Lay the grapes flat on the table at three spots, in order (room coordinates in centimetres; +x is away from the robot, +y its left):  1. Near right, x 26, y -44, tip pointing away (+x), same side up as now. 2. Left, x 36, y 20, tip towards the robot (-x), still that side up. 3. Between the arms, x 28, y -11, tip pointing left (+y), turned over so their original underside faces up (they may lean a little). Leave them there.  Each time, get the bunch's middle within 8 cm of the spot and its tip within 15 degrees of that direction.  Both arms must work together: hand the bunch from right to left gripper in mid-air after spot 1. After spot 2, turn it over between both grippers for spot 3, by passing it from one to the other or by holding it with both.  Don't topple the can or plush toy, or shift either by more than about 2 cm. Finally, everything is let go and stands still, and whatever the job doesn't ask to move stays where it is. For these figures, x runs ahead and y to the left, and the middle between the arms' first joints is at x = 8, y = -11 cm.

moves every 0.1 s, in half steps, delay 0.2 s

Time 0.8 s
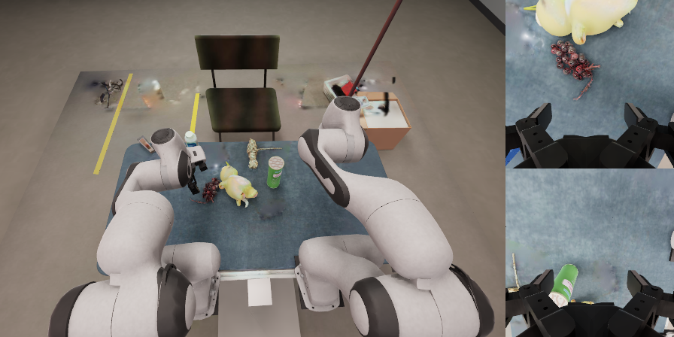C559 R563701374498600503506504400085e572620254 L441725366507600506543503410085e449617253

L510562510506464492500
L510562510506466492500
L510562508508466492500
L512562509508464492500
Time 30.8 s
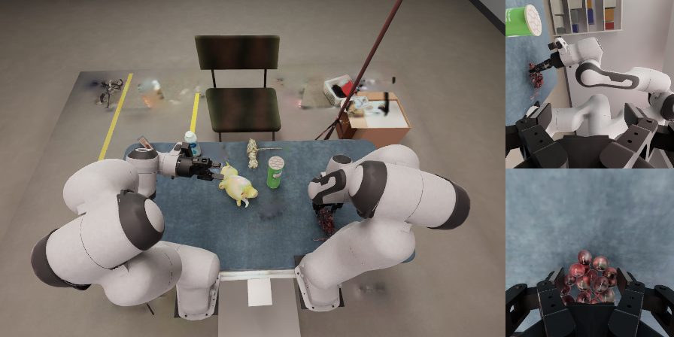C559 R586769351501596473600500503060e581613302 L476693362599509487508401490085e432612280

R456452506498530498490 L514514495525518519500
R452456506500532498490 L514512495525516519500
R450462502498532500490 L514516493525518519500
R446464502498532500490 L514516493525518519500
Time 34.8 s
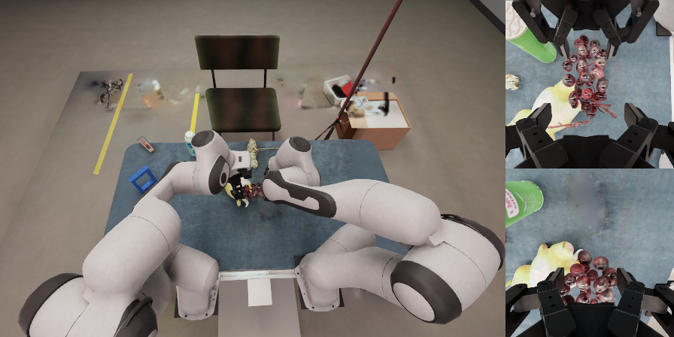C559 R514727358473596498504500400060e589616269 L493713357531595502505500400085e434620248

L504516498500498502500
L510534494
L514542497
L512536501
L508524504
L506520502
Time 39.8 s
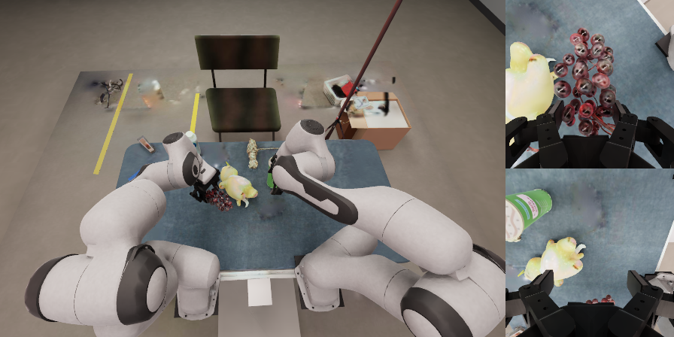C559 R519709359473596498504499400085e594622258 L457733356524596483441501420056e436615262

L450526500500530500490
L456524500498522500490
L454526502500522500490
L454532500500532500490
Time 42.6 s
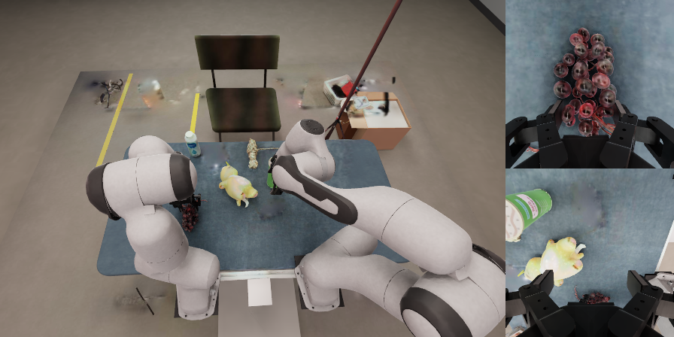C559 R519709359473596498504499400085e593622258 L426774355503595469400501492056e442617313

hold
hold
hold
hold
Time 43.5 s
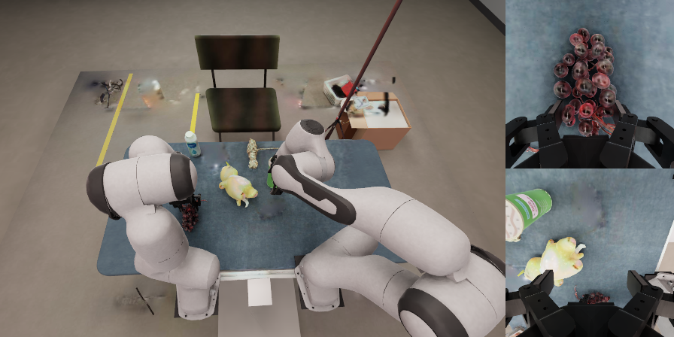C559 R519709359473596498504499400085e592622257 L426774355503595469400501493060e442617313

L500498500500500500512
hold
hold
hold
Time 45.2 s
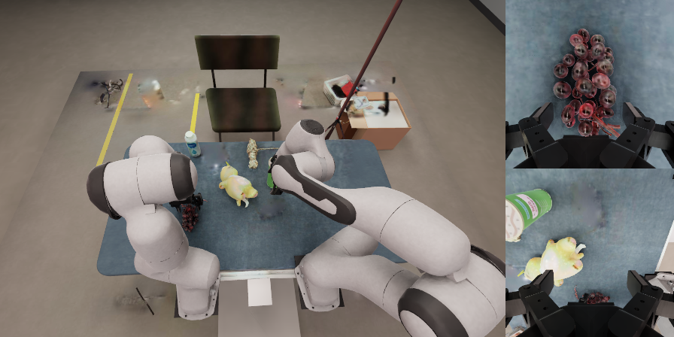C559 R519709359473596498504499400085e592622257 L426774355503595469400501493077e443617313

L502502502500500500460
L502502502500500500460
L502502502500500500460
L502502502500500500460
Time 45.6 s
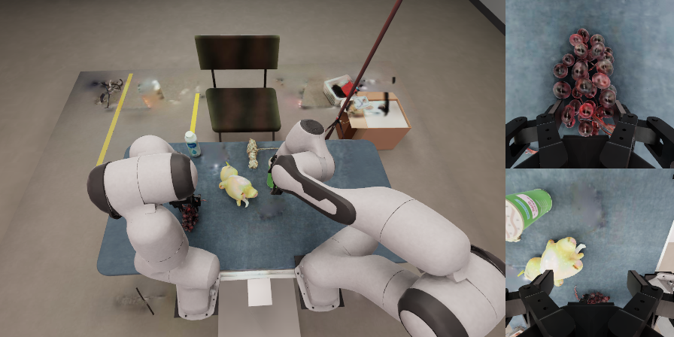C559 R519709359473596498504499400085e592622257 L426775355503595469400500493056e443617313

R498498502500502504500 L502482502
R496496504498504508500 L502464502
R492492508495506512500 L504438500494494496490
R488492509495506516500 L502428496488488493490
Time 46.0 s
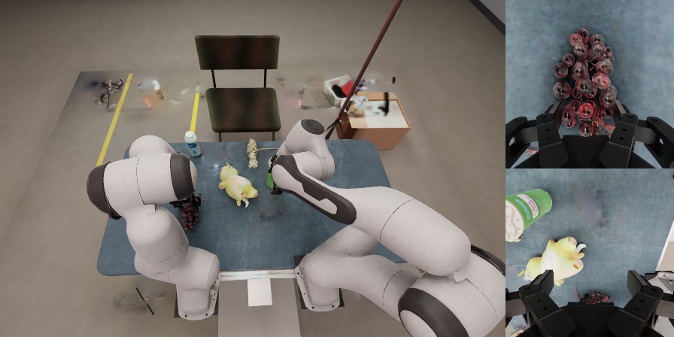C559 R519708359471596498503498400085e593622258 L426773356503595469400500493056e442617312

R483490513493506520500 L506434500482482491490
R483490513493508522500 L512444505478478489490
R483488515491510522500 L520452505477476485490
R483488515493510524500 L518454507475476485490
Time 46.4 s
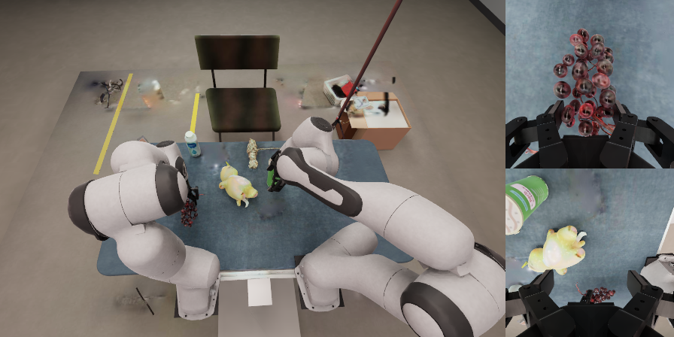C559 R517706361460592495498494400085e594621259 L427760356511592461402504482056e439614302

R483488515493508524500 L520454507475476487490
R483488515493508524500 L522454509475476487490
R481488515491508524500 L526454509477476487490
R481488517491510524500 L524454507477474485490
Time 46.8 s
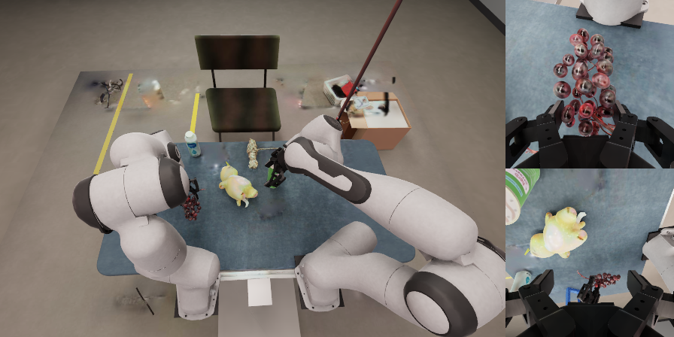C559 R514703364445583494492487401085e596621263 L432750357528581449408509463056e440615306

R483490517493510524500 L524454509475474485490
R481488515493510524500 L524454511475474487490
R483488515493510524500e501494518 L525456513475476487490
R483488517493508522500e497494520 L528456509477476487490
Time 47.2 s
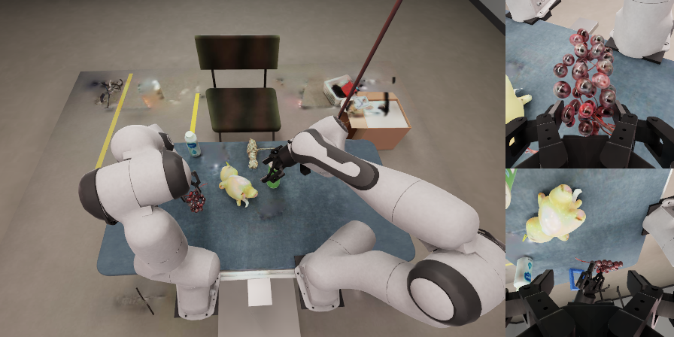C559 R510701367431572493487479403085e598620266 L437741359547568443418510444056e439617312

R483488517493508522500 L526456509477474485490
R483488517491510524500 L526456511477474485490
R481488515493510524500 L526456511475474487490
R483490515493510524500 L528458511475476487490
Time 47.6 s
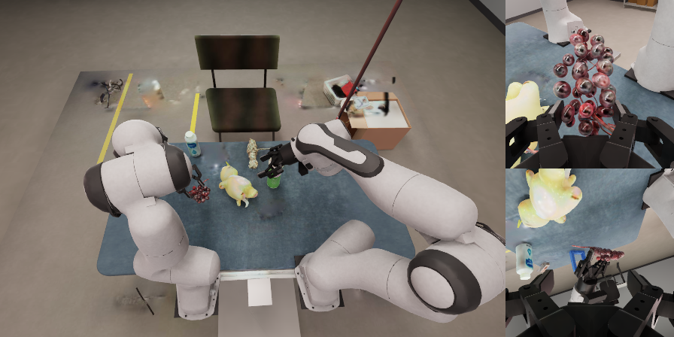C559 R507698370420560495485471406085e599620270 L443732361564552443431506428056e439619317

R481488515493510524500 L530456511477476487490
R483490517493510524500 L528456511477474487490
R483490517493510522500 L527456513477474487490
R483490517493510522500 L528458511477474485490
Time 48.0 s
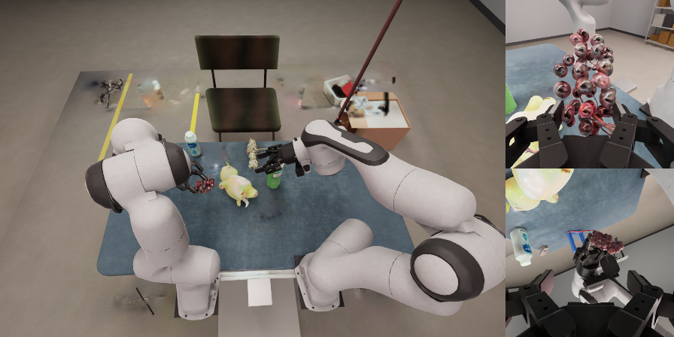C559 R504695373410544498484462409085e602620274 L449723363578535448446497416056e437620320

R483488517493510524500 L530460511477476485490
R483488517493510524500 L530458511477474487490
R483488515493510524500 L530456511477474487490
R481488515493510522500e489492522 L532456511477474487490
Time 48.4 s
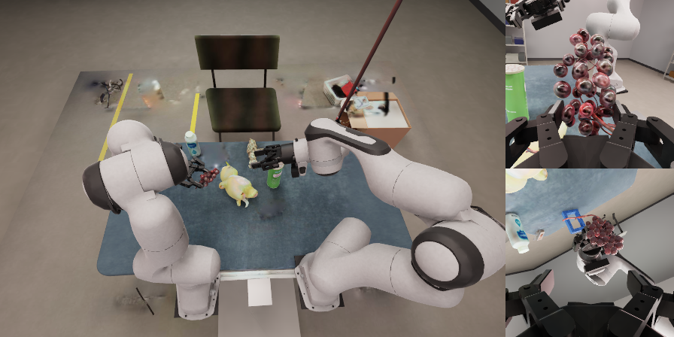C559 R500692376404529502484454413085e603619279 L455715366590518460462486409056e436620319

R481488515493510522500e485492521 L532458509477474487490
R483490517493512522500 L532460511477474487490
R483488517493512524500 L532458511477474485490
R483490515493510524500 L533458513477474487490
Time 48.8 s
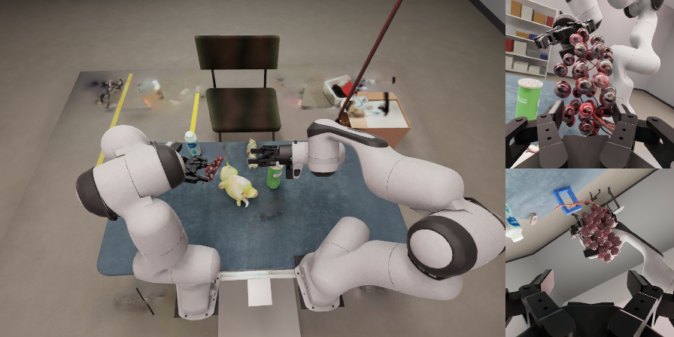C559 R497690379401513508486446417085e602618284 L462707369597503476478472407056e435618315

R481492513493510524500 L535462514477474487490
R481492515493512522500 L536460512477474487490
R481492513493510520500 L534466510477476487490
R485494511495508518500 L530472509480480489490
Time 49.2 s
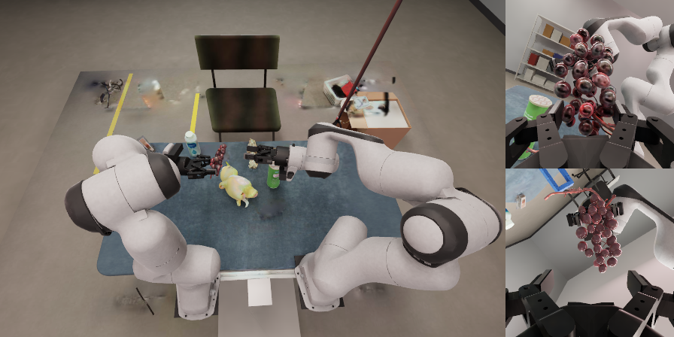C559 R493687382401497515490439422085e600617289 L468699372599491496492457410056e435615306

R490496510497508514500 L526478509486484491490
R492496508498506510500 L522484509488488493490
R494496504498504508500 L520490507488488493490
R496498506498504508500 L516492505490490496490
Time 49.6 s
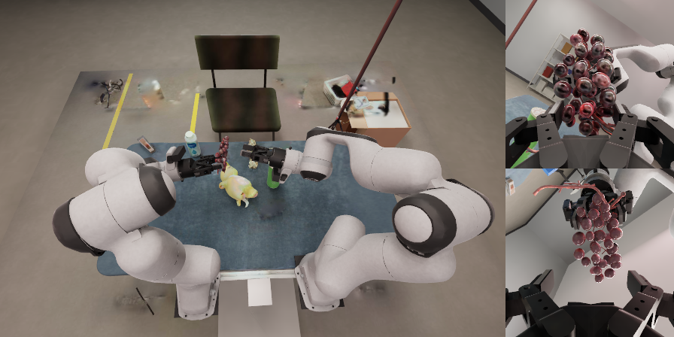C559 R490686383403486521493435425085e597616294 L474694374598484511501446416056e435613296

R496500506498504506500 L516492503492490496490
R494500504500504504500 L512490503494494496490
R496498504500504506500 L514496503494494496490
R494498504498504508500 L514500505492492496490
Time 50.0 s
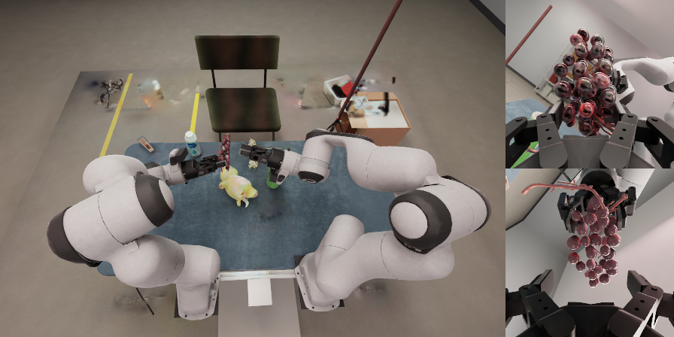C559 R489685384404482523495433426085e595616295 L477693376596482520505440420056e435612291

R496502504498504506500 L512498503494492496490
R498502504 L506496498
L500496498
hold
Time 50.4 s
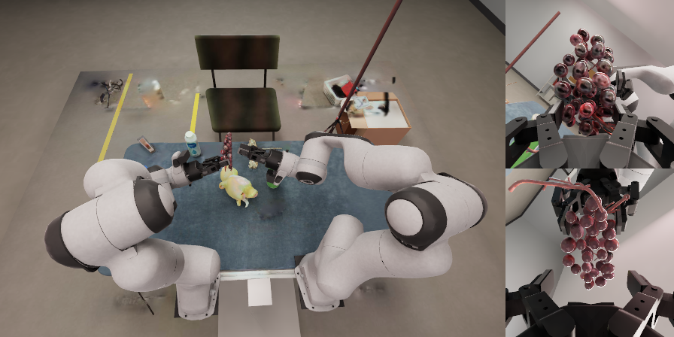C559 R488685385406479525496431427085e594616297 L479693376595480525507436423056e435612289

hold
hold
hold
hold
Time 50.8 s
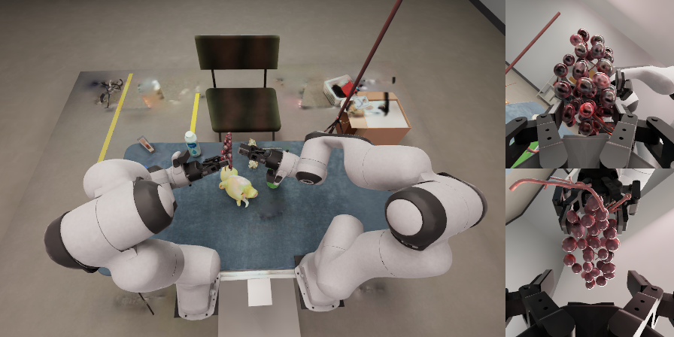C559 R488685385406479525496432427085e594615297 L479693376595480526507437423056e435612288

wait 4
R490498504
R478498505
R470496507
R472496507
R482494507
R490498504
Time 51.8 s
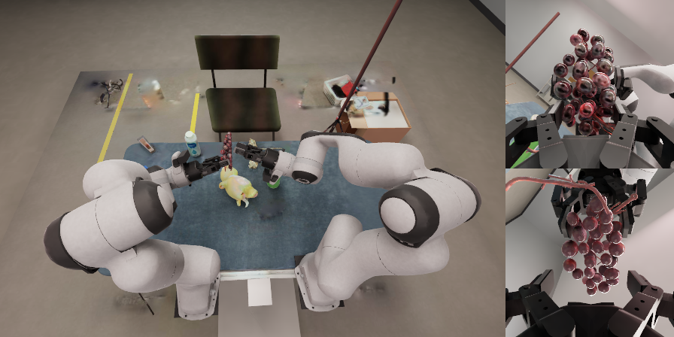C559 R484684386406478525496432427085e591615299 L479693376595480525507437423056e435612288

R488498503
R486496503
R484496503
R484498503
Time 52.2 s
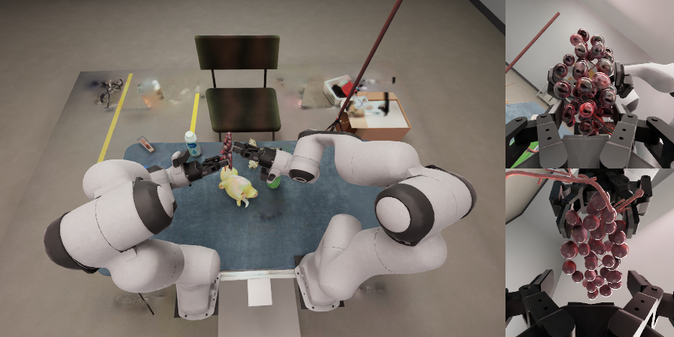C559 R481684387406478526496432427085e589614300 L479693376595480525507437423056e435612288

R488498505
R492496502
R498498502
hold
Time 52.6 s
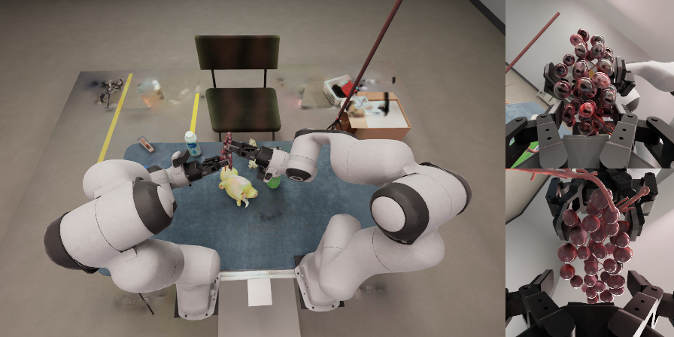C559 R479683387406478526496432427085e587614301 L479693376595480525507437423056e435612288

hold
R500498498498500500460
R500498498498500500460
R500496496500500500460
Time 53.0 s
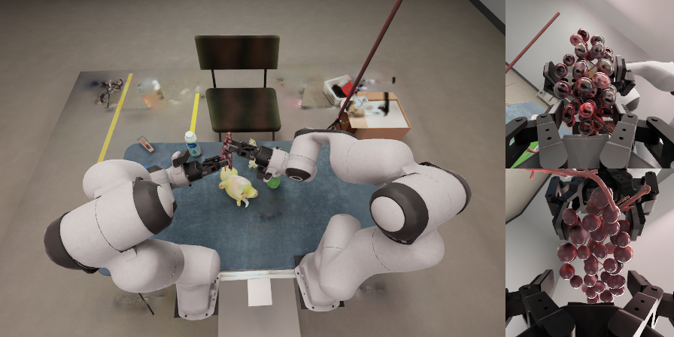C559 R479683387406478526496432427084e587614301 L479693376595480525507437423056e435612288

R502498498500500500460
R500500498500500500460
R500500500500500500460
hold
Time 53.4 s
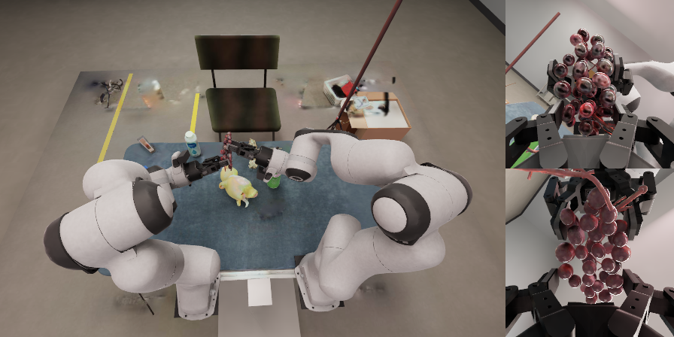C559 R479683387406478526496431427073e587614300 L479693376595480526507436423056e435612288

hold
L502500500500500500529
L500500500500500500529
L500500500500500500529
L496502502498500500521
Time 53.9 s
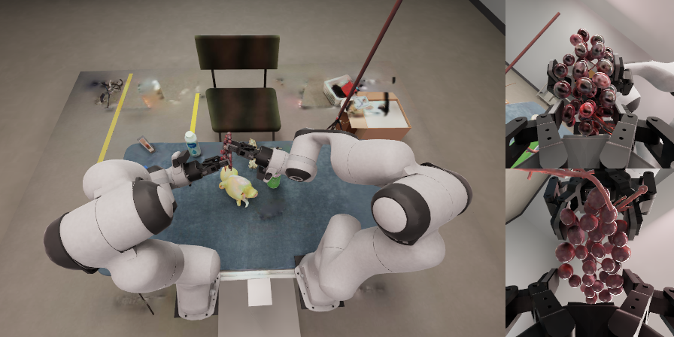C559 R479683387406478526496431427073e587614300 L479692376595480525507437423060e435612288

L478506497498500500512
L460510492
R502510490502496492490 L439512487
R505520480503494486490 L433514483
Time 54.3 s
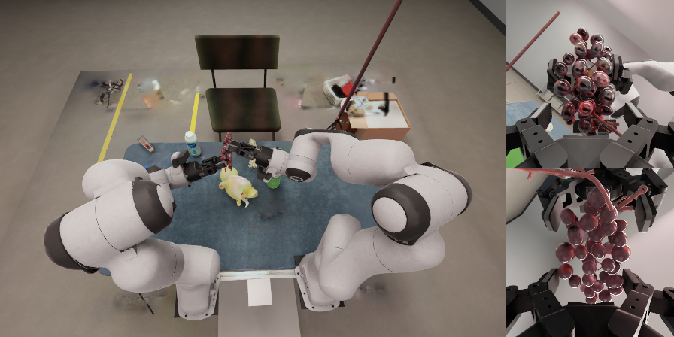C559 R479683387406478526496431427073e588614300 L477693376595480525507436423085e435612289

R509532468505490478490 L441514485
R512542458507486474490 L450512488
R514552455507484468490 L468508493
R514552455507484468490 L476504495
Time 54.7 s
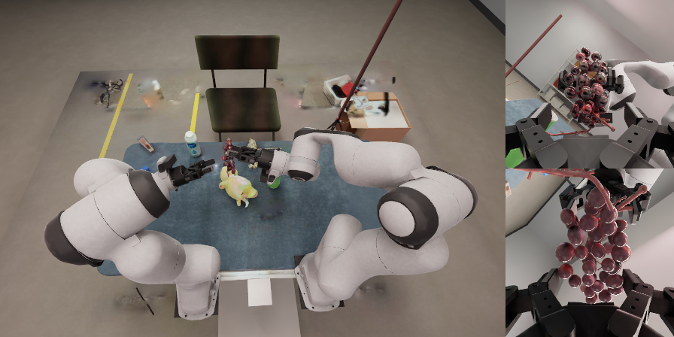C559 R480689382403490520492435425073e590615298 L464696372595480526507436423085e433613293

R507528472503490482490 L488502497
R507530472503490482490 L494502500
R512546462507486472490
R509534470505490478490
